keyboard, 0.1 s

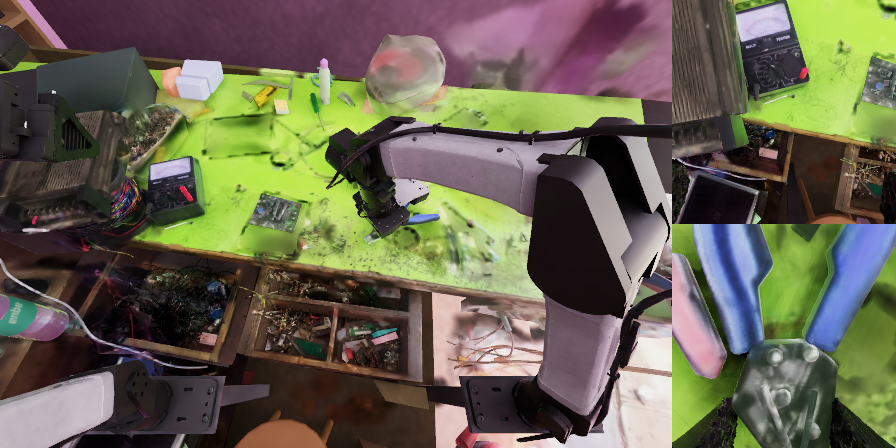R 107 515 300, 24 96 12, 53 -3 -85, 47. L -337 240 241, 1 88 47, 100 -1 0, 94. Camera 544, 1 87 50, 100 -1 0

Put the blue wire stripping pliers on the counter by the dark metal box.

R> x15
